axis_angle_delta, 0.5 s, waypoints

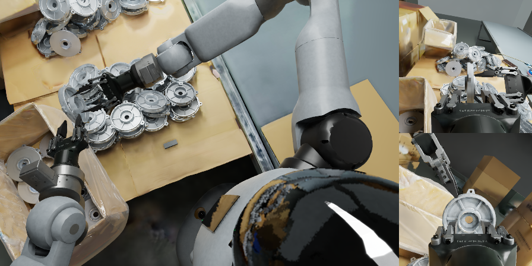R 560 -6 314, 51 83 -21, 76 -33 56, 48. L 521 43 346, 71 -54 -45, -51 -84 20, 40. Camera 105 37 1026, 19 -24 -95, -79 -62 0

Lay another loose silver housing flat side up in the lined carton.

right position: 0.0 0.0 0.1; gripper: 3.3
left position: 1.0 -0.6 -0.8; rotation: -0.54 0.18 -0.82 0.8; gripper: 3.1
